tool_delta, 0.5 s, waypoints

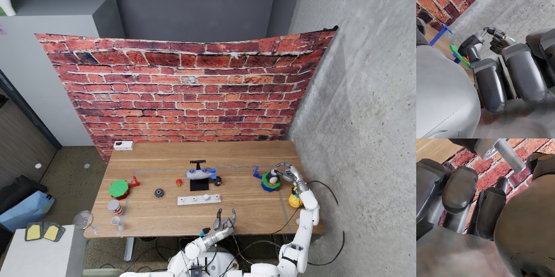R 423 1129 718, -77 48 43, -51 -5 -86, 32, tips -66 -142 229, -62 -183 229, -30 -140 134, -6 -137 140, 10 -146 127. L 96 1186 477, 7 -27 96, 97 -19 -13, 58, tips -66 137 220, -66 208 220, -28 153 120, -7 157 116, 12 162 110. Camera 1339, -1 76 65, 100 1 0

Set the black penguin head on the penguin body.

R486509465497507493510t499502500i499498501m500500500 L500500500500500500502t500500500i500500500m500500500
